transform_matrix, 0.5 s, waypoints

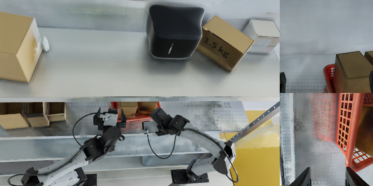R 245 -113 499, 49 5 -87, 86 15 49, 41. L 246 142 653, 99 -10 -13, -9 -100 2, 98. Camera -257 200 1647, 51 -17 -84, -9 -98 15
right matrix: -0.156 0.860 0.485 0.245 0.987 0.149 0.052 -0.113 -0.027 0.488 -0.873 0.499; gripper: 0.041
left matrix: 0.135 -0.093 0.986 0.246 0.010 -0.995 -0.095 0.142 0.991 0.023 -0.134 0.653; gripper: 0.098

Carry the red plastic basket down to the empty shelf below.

right matrix: -0.140 0.856 0.498 0.269 0.990 0.127 0.061 -0.057 -0.011 0.502 -0.865 0.498; gripper: 0.040
left matrix: 0.281 -0.273 0.920 0.219 -0.099 -0.962 -0.255 0.188 0.955 -0.019 -0.297 0.652
